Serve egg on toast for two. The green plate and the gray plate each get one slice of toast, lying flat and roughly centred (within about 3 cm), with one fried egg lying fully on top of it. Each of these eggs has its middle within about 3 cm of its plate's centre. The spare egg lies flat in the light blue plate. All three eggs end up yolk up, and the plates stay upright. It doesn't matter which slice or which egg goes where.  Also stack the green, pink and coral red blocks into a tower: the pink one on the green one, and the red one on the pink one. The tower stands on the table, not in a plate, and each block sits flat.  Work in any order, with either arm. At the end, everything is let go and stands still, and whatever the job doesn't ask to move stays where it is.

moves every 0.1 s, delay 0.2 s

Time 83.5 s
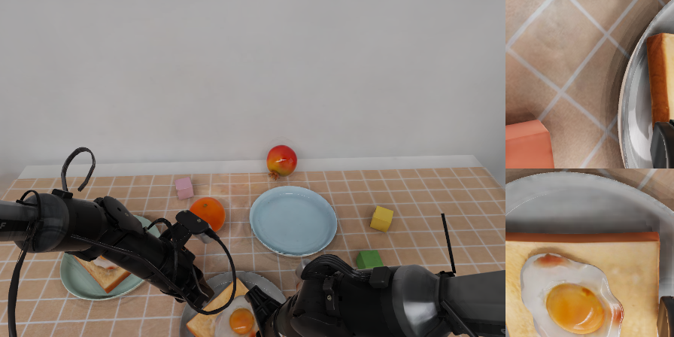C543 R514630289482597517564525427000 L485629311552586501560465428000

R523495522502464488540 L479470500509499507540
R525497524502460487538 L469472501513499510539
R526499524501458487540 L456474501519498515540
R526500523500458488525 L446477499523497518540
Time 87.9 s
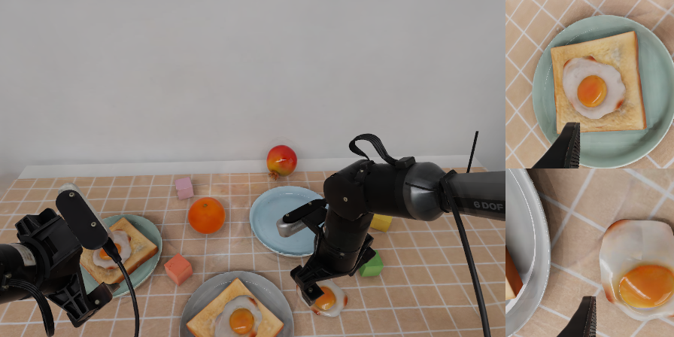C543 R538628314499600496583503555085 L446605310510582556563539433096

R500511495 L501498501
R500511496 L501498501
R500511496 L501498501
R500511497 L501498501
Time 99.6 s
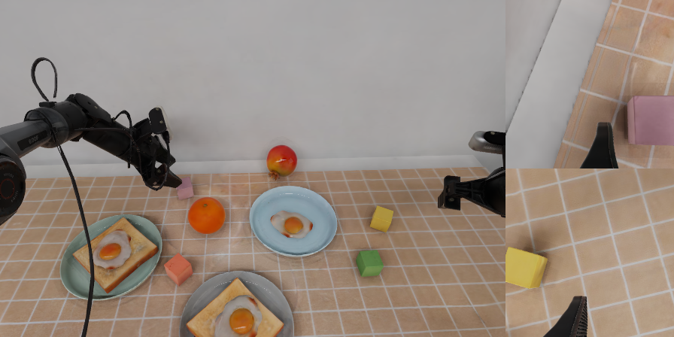C543 R602607338506587549598503482096 L461622375554581524532506406063

R501497500
R501497501
R501497501
R501497501
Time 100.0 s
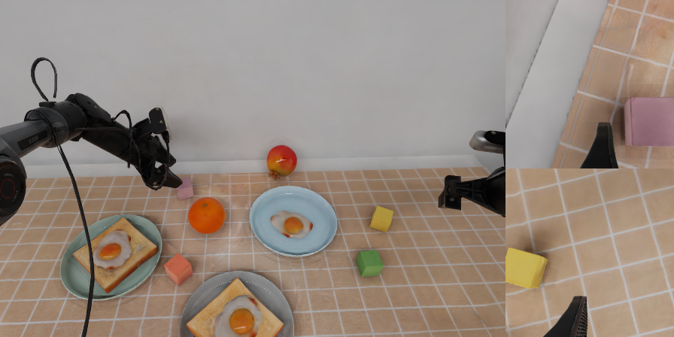C543 R602607338506587549598503482096 L461622375555580523532505405063

R501497501
R501497501
R501497501
R501497501
R501498501
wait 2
L502502501499500500500
L504504502498500501500
L505505502
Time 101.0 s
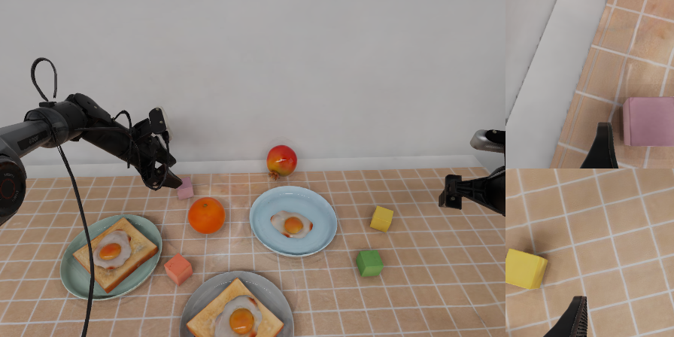C543 R602606338507587549598503482096 L461622375555580523532505405063

L506506501497500501500
L507506501496500502500
L508506500496501502500
L507507500496501502500
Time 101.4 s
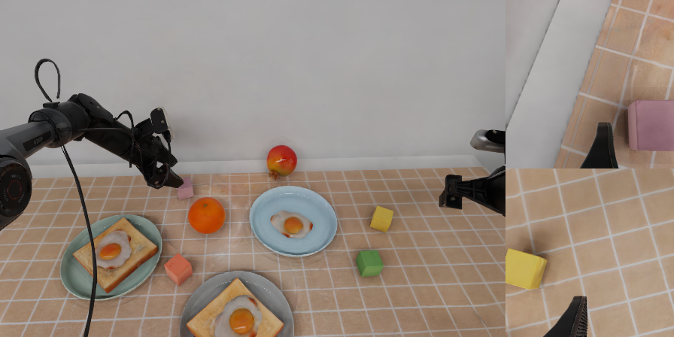C543 R603606338507587549598503482096 L462624376555581522532503405063

L507507500496500502500
L506507500497500501500
L505508499
L503508499
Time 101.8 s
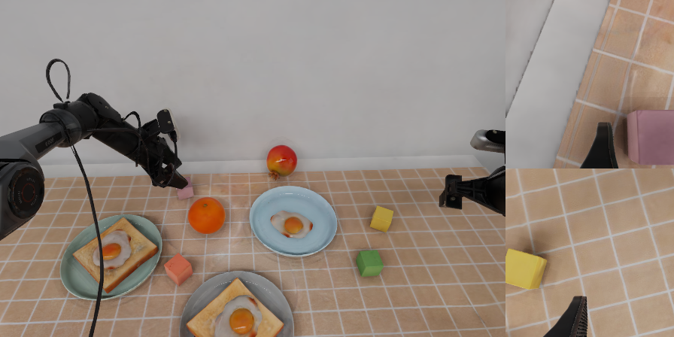C543 R603606338507587549598503482096 L464626377555582518532500405063

L503508500
L502508500
L502509500
L502509501
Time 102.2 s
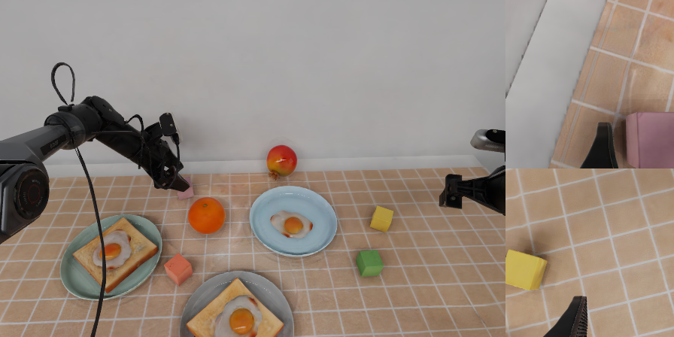C543 R603606338507587550598503482096 L464628376555582517532498405063

L502510500
L502512500
L503512500
L503512500
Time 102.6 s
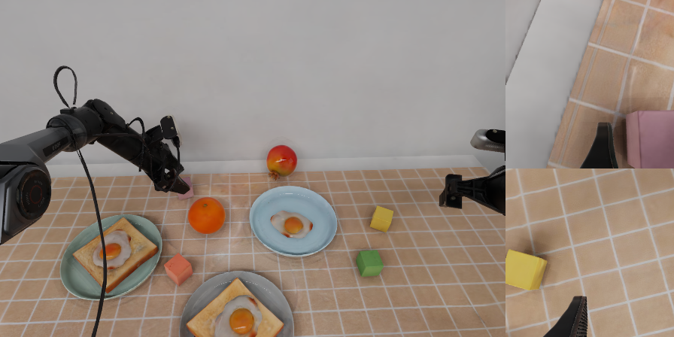C543 R603606338507587550598503482096 L464630376555582517531498405063

L502512500
L502511500
L502509500
L502506500
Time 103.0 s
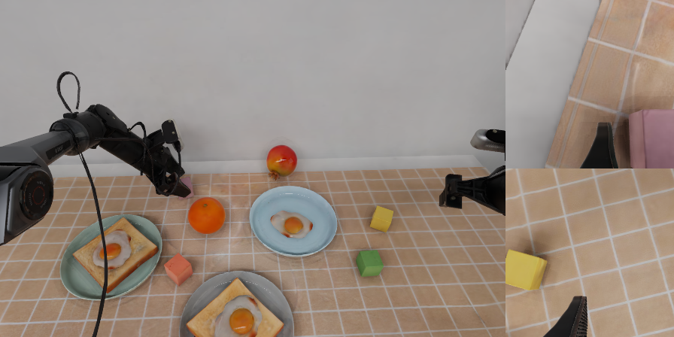C543 R603606338507587550598503482096 L465632376555582516531498405063

L502505500
L502504500
L502504500
L502504500
L502504500
L502503500
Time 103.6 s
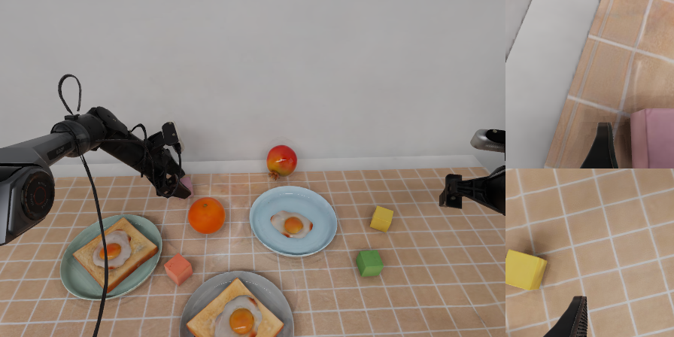C543 R603606338507587550598503482096 L465633376555582517531499405063

L501502499
hold
hold
hold
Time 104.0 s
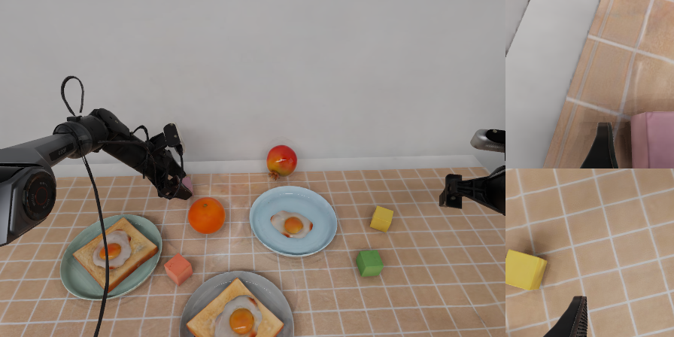C543 R603606338507587550598503482096 L465634376554582517531499405063

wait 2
L500499501500500501495
L500499501500500501495
L500499501500500500490
L500499501500500500490
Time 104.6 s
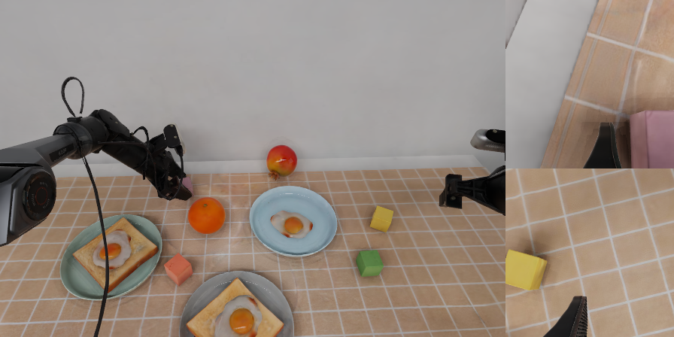C543 R603606338507587550598503482096 L465634376554582517531499405058

L499499501500500501490
L499499501500500501490
L499499501500500500490
L500499501500500500490
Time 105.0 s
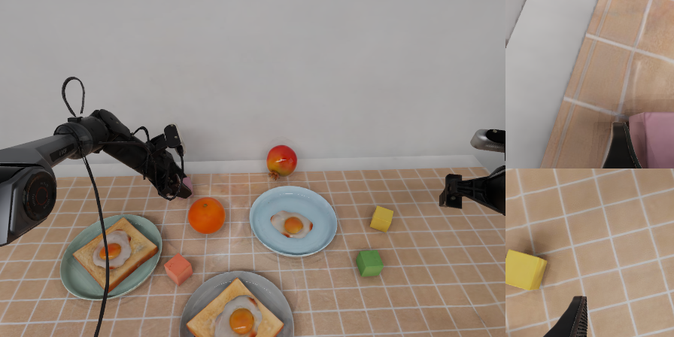C543 R603606338507587550598503482096 L465634376554582517531499405043

L499499501500500501490
L499499501500500501490
L499499501500500501490
L499499501500500501495
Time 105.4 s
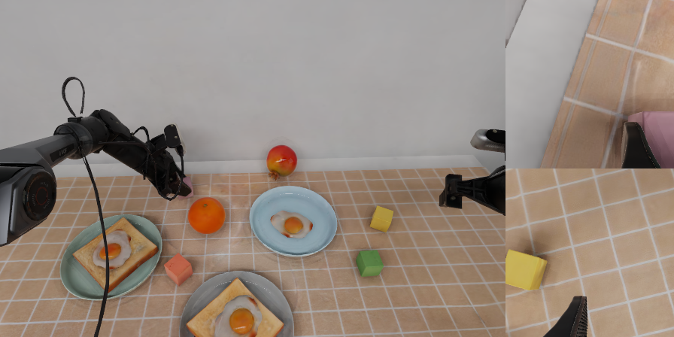C543 R603606338507587550598503482096 L465634376554582517531499405033

L499499501500500500495
L504485499500500500495
L508471496501501501505
L519456491
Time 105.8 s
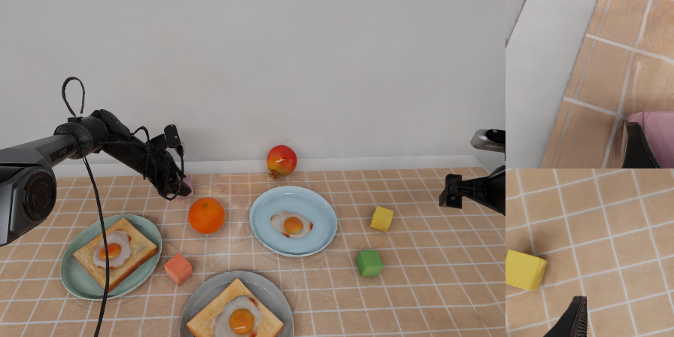C543 R603606338507587550598503482096 L465634376554582517531498405033

L528446484502503501500
L538446476501504501500
L543451471500505501500
L549465467499505502500
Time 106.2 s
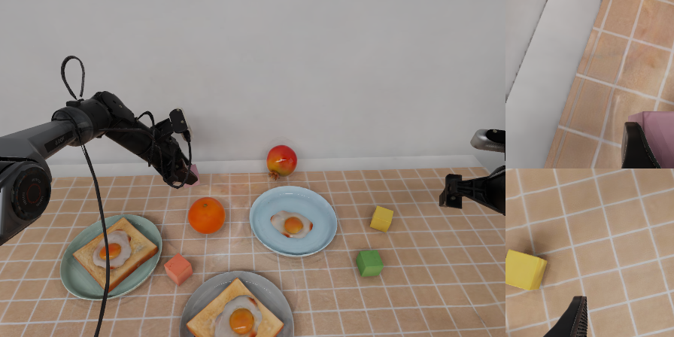C543 R603606338507587550598503482096 L473619374554582519530502405033

L553477465498505502500
L557491463498505502500
L558499464498505502500
L559503466499504502500
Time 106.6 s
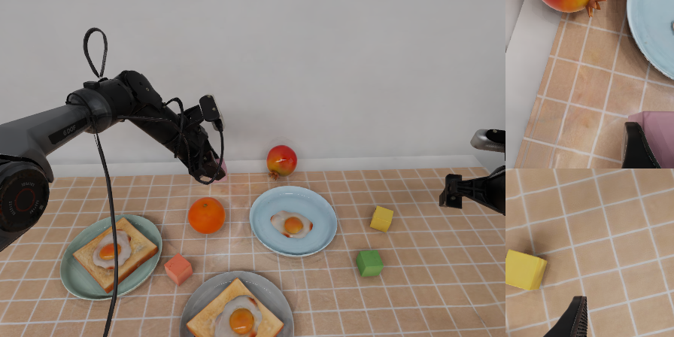C543 R603606338507587550598503482096 L489611364554583514524501403033

L559505467500504502500
L559505468501504502500
L559505468501504501500
L559505469501503500500
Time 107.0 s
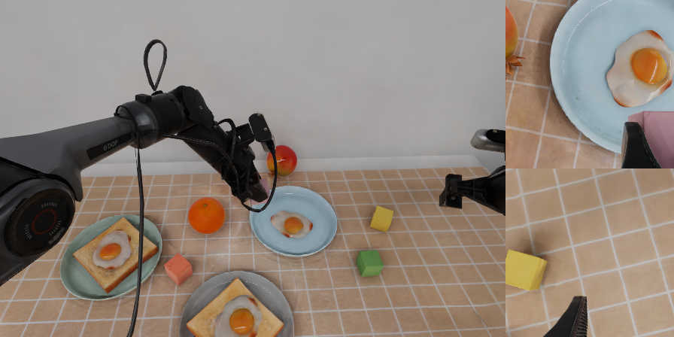C543 R603606338507587550598503482096 L513613350554584508517499401033

L559507469501503500500
L559509469501503500500
L560509471501504500500
L556506475501503499500
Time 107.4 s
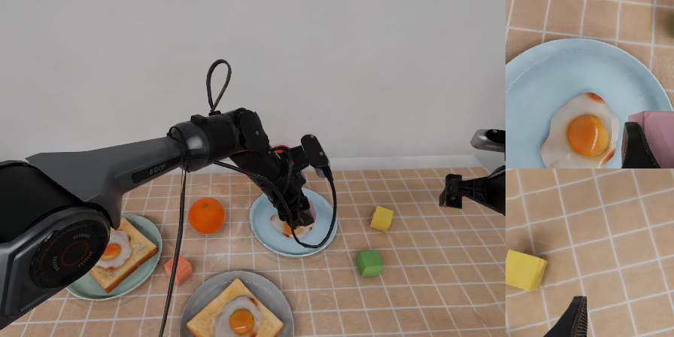C543 R603606338507587550598503482096 L533616338554584504511498401033

L551504478501503499500
L537502486
L526500492
L513499499
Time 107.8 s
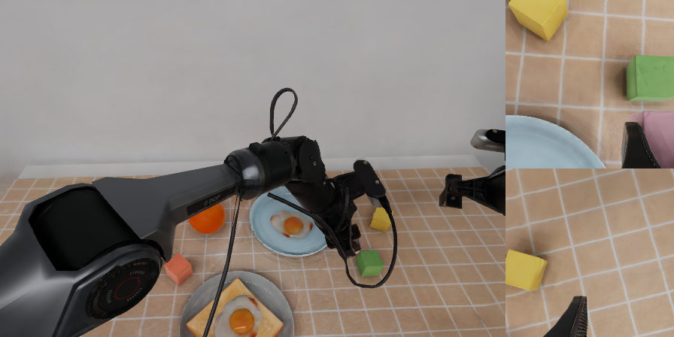C543 R603606338507587550598503482096 L550619329554584501506498400033

L505498503
L501497505
L501496505
L501496505
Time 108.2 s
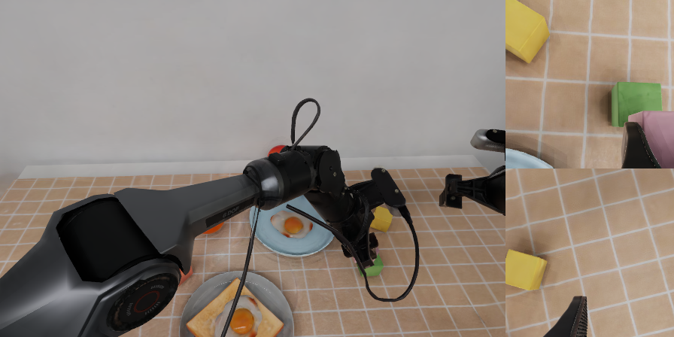C543 R603606338507587550598503482096 L553620327554584501506497400033

L501496505
L501496505
L501496505
L501496505
L501497504
L500499502
hold
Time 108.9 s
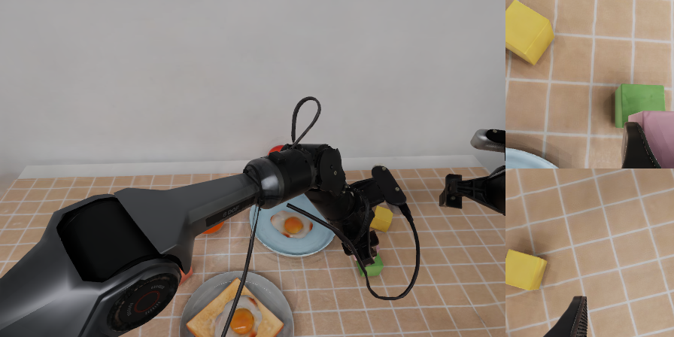C543 R603606338507587550598503482096 L554619328554584503507499400033

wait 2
L503501501
L505503501
L506503500
L507503499
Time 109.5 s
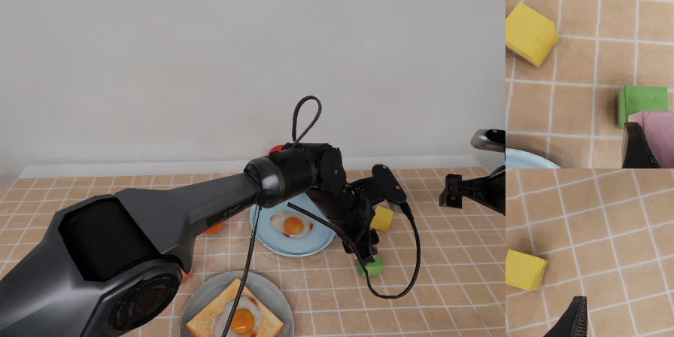C543 R603606338507587550598503482096 L554619329554584503507499400033

L508503498
L507502498
L507503497
L507504497
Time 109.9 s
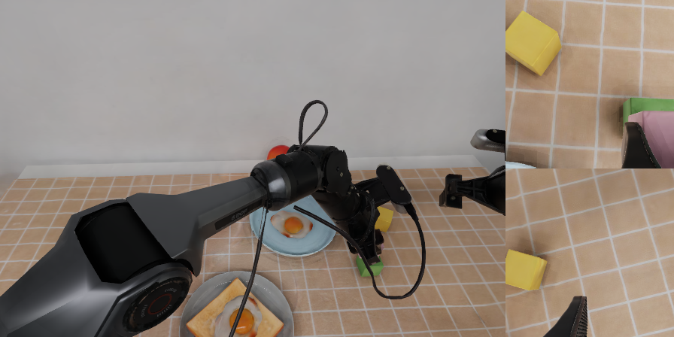C543 R603606338507587550598503482096 L557620330555584504508500400033

L506504497
L504505497
L503507497
L502506496
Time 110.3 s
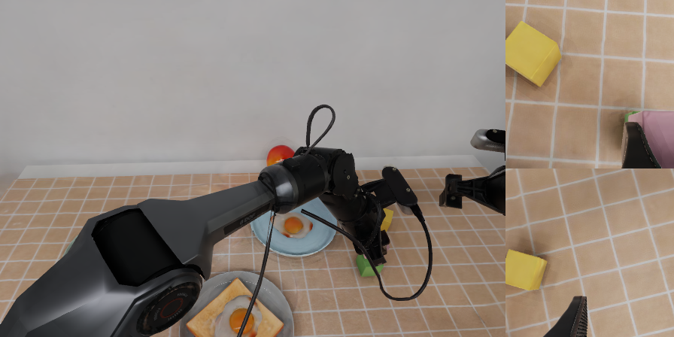C543 R603606338507587550598503482096 L559621330555584504508500400033

L500507496
L500507497
L500507498
L500510497
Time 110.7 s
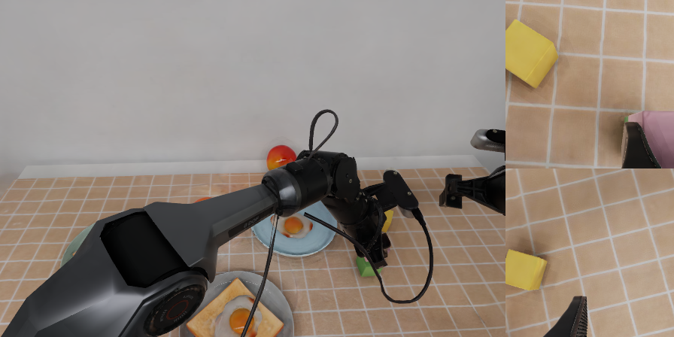C543 R603606338507587550598503482096 L559623329554584504507500400033

L500511498
L500511498
L500512497
L500512497
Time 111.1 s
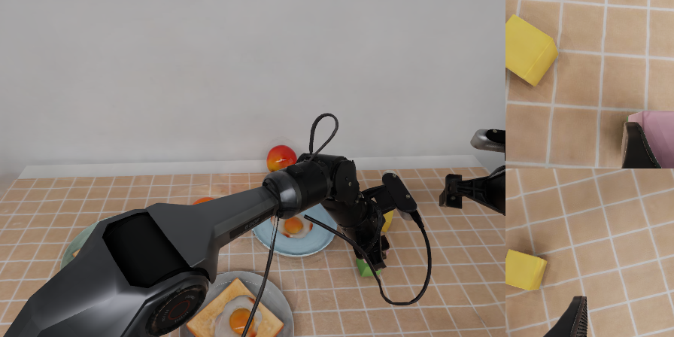C543 R603606338507587550598503482096 L559625330554584504508500400033

L500512496
L499514496
L500500500500500500500
L500500500
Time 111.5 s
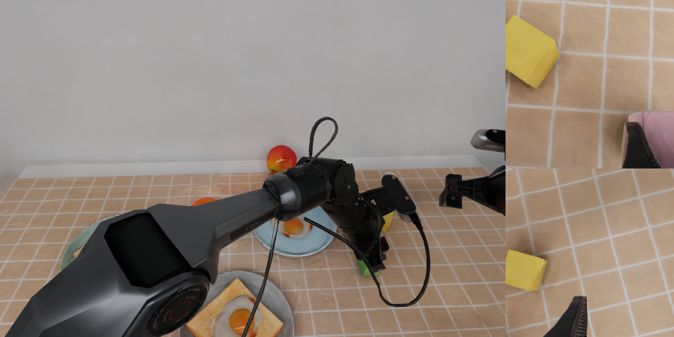C543 R603606338507587550598503482096 L560626330555583505508501400033

hold
L499502499
L499502498
L499502498
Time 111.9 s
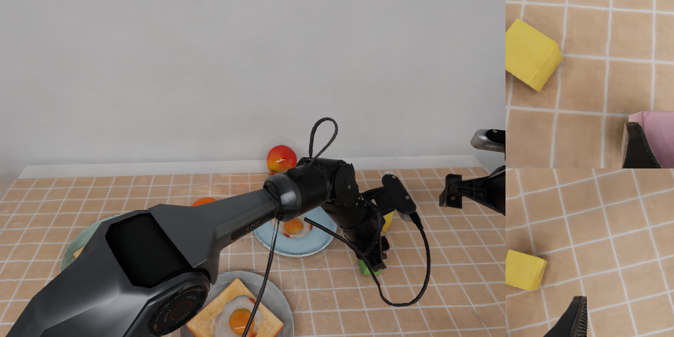C543 R603606338507587550598503482096 L560625331555583506508501400033

L499502498
L499501498
L499501497499501500521
L499501498499501500521
L499502498499501501513
L499502498
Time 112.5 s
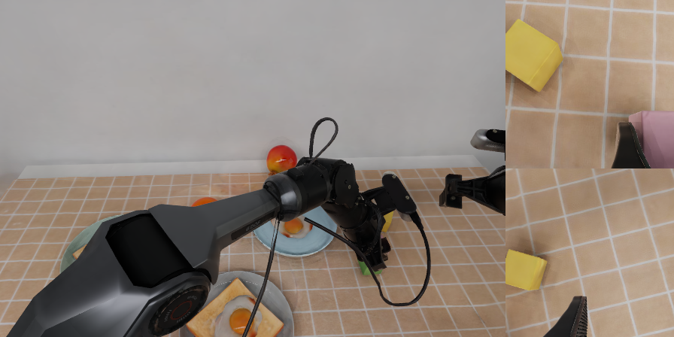C543 R603606338507587550598503482096 L560625331555583506508501400052

L499501498
L499500498
L499500498
L498486498
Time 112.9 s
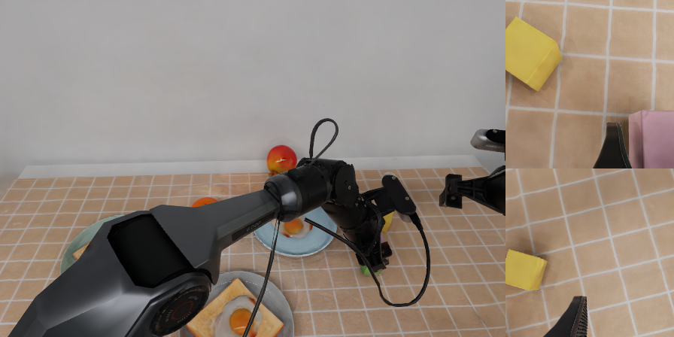C543 R603606338507587550598503482096 L560626331555583505508501400053

L498472499500500500500
L488467499499495500500
L479465500498491500500
R474503496499494501495 L457472502496481501513
R447506493497487501495 L440483505494473501513
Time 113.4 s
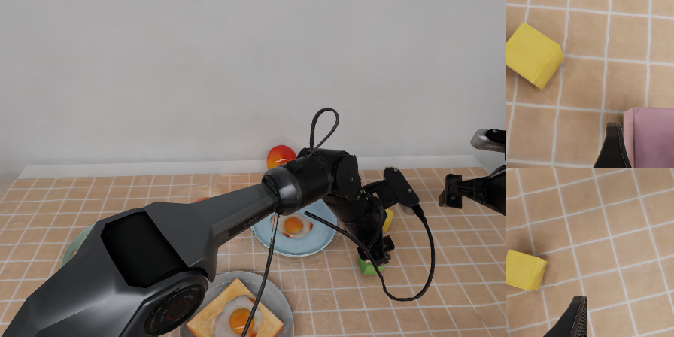C543 R603606338507587550598503482096 L558619330554584506511500401053

R427510489496482501492 L425490510494466500517
R421513485495481501492 L419492513494462499511
R421514483494482500492 L416492512494460498516
R422514483494482500492 L416491511495460498512
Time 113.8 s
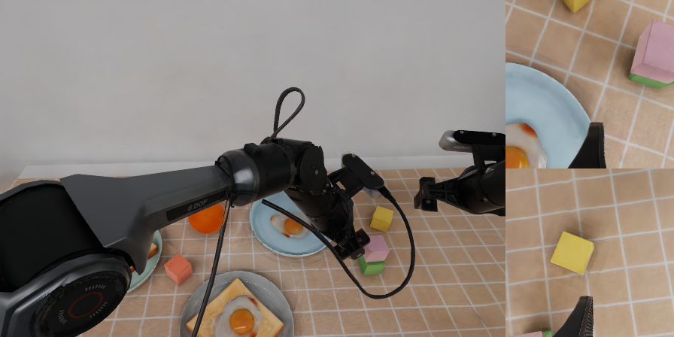C543 R587607338499587550600503495087 L540615329549586515538494408073

R422515483494482499492 L415492510495460497513
R423517483493482498492 L415492509496461497508
R423516485493482498492 L414493508496461496506
R424515485494482498492 L415494507496461496500
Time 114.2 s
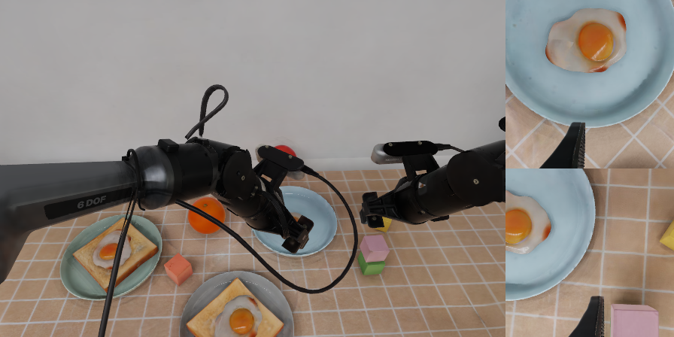C543 R557610334488589544598504519074 L508612332538588530578488439094

R424515485494482497492 L414494507497461496500
R424515485494481497494 L415494507498462495500
R424515485494481496500 L414494506499462495500
R424516484495482496500 L414495505499463495500
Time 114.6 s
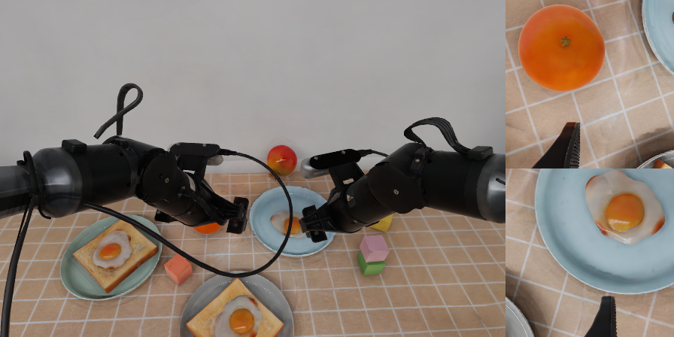C543 R532613331480591537592504539062 L481610333524588540596483479096

R424516483495482496500 L414495505499463494500
R424516482494481496500 L415496504500463494500
R424516482494481495500 L415496503500463494500
R425516481495481495500 L416497502501463493500
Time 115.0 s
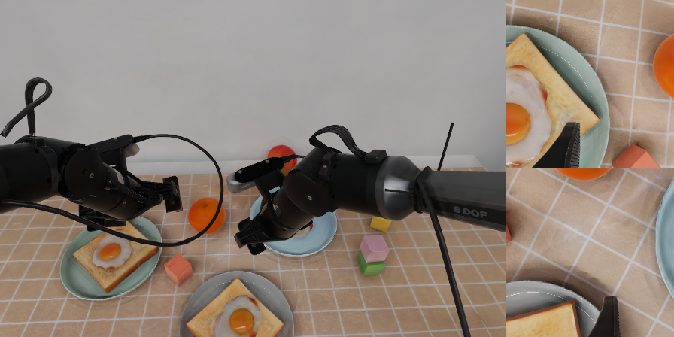C543 R506616329476592531582503557062 L453609335510588547595477522096

R432516482495482495500 L422497502501466494500
R439515482496484495500 L430498500501470495500
R457513485496488495500 L450498500501478496500
R471511487496491496500 L465498501501485497500
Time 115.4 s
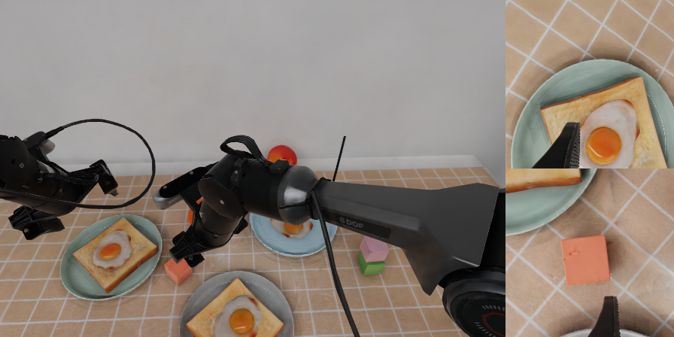C543 R481620326473594523570502572062 L427608336496587549577472557096

R486509490497494497500 L481500501501492498500
R495507492497497497500 L492501500500496499500
R499507492497498498500 L498501500
R500506492498498498500
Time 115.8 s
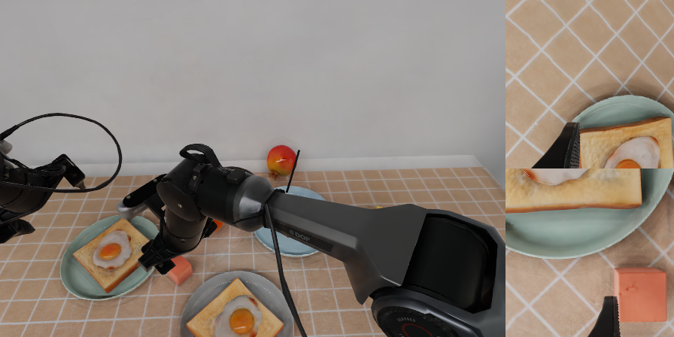C543 R474621325474594520565502576062 L419607336492587549569470565096

R500506492498498498500
R500506492498499498500
R500507492498499498500
R500506492498499498500
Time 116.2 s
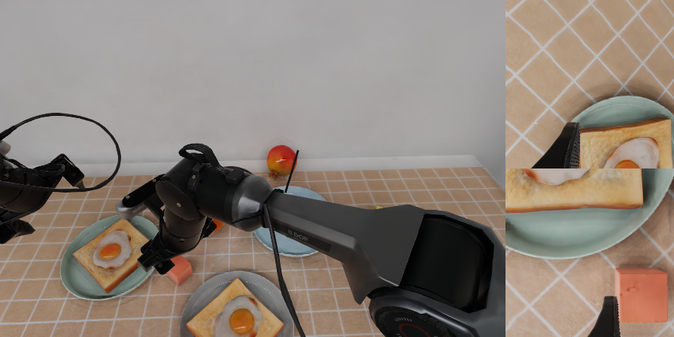C543 R474621325474595520565502576062 L419607336492587549568469566096

R500506492498499498500
R500506493498499498500
R500507493498499498500
R500506493498499498500
R500506493498499498500
R500506493498499498500
R500506493498499498500
R500506493498499498500
R500506494
R500503496
R500502498
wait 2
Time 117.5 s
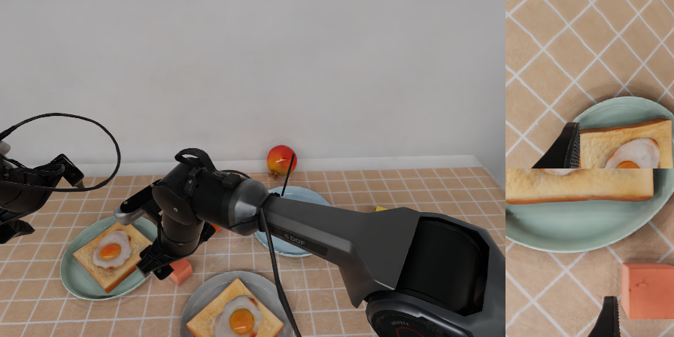C543 R474623323475595519564502577062 L419607336492587549568469566096

R499504499
R498506500
R497507500
R496507501499501501500
R495506501
R495505501
R495505502500502501500
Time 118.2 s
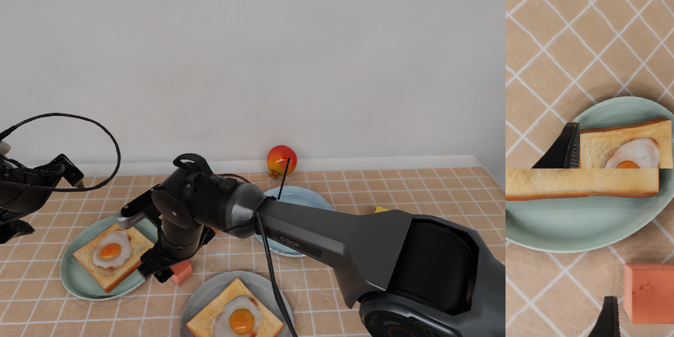C543 R473625323476596517564502577062 L419607336492587549568469566096

R494506502
R494505502
R496506501
R497506501
